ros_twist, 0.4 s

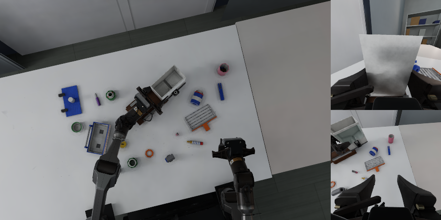R 239 -329 217, 64 -10 -76, -14 -99 1, 59. L 533 -105 97, 49 -87 2, -87 -49 -1, 76. Camera 237 -64 1499, 15 -3 -99, -22 -98 0

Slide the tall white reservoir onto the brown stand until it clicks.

right_twist: {linear: {x: 0.000, y: 0.000, z: 0.000}, angular: {x: 0.00, y: 0.00, z: 0.00}}
right_gripper: {position: 0.060}
left_twist: {linear: {x: -0.014, y: 0.022, z: 0.001}, angular: {x: 0.00, y: 0.00, z: 0.00}}
left_gripper: {position: 0.035}
